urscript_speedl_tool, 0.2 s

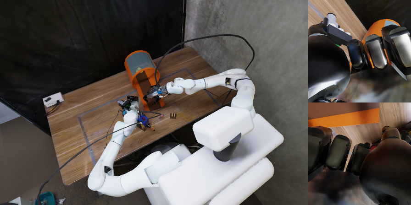R -25 1105 729, -22 95 -22, 85 8 -53, 37, tips 33 -134 245, 36 -182 245, 32 -137 143, 51 -142 133, 63 -143 118. L -201 1065 698, -76 38 53, 58 2 82, 52, tips -47 136 237, -47 199 237, -17 148 143, 1 156 132, 19 160 122. Camera 1249, 0 83 55, 100 0 0

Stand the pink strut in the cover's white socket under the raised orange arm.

speedl(in_tool([0.054, 0.141, 0.092, 0.03, 1.05, 0.16]), a=5) # right
rq_move(158) # right
set_thumb([0.000, 0.000, 0.000]) # right
set_index([0.000, 0.000, 0.000]) # right
set_middle([0.000, 0.000, 0.000]) # right
set_ring([0.000, 0.000, 0.000]) # right
set_little([0.000, 0.000, 0.000]) # right
speedl(in_tool([0.000, 0.000, 0.000, 0.00, 0.00, 0.00]), a=5) # left
rq_move(235) # left
set_thumb([0.000, 0.000, 0.000]) # left
set_index([0.000, 0.000, 0.000]) # left
set_middle([0.000, 0.000, 0.000]) # left
set_ring([0.000, 0.000, 0.000]) # left
set_little([0.000, 0.000, 0.000]) # left
